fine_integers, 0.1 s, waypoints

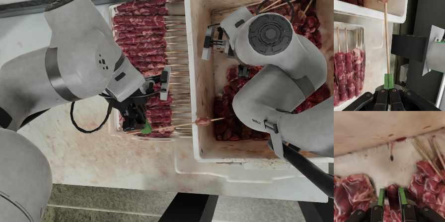R 557 24 21, 2 14 -99, 98 -18 0, 28. L 373 254 211, -70 -13 -70, -69 -12 71, 3. Camera 462 9 859, -7 28 -96, -3 -96 -28
55696,2443,2135,-23334,-19507,-1635,2767,37314,25392,21125,18814,-15742,-6499,261

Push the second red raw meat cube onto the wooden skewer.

55515,2366,1816,-23407,-19576,-1492,2806,37320,25387,21136,18843,-15698,-6472,22
